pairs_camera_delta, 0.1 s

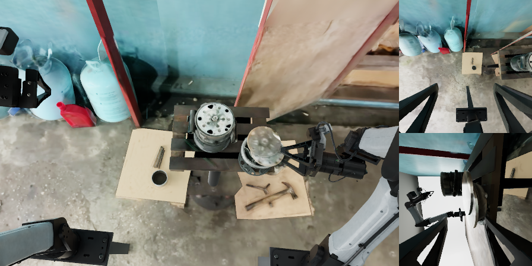R 239 61 753, -94 -17 28, 19 42 89, 66. L -353 -87 533, 5 -7 100, 99 10 -5, 98. Camera 760, 0 -41 -91

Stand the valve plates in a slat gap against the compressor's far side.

R: position x=-2 y=-3 z=-4 rotation rx=-1.3 ry=-1.1 rz=+1.1 grip=-1
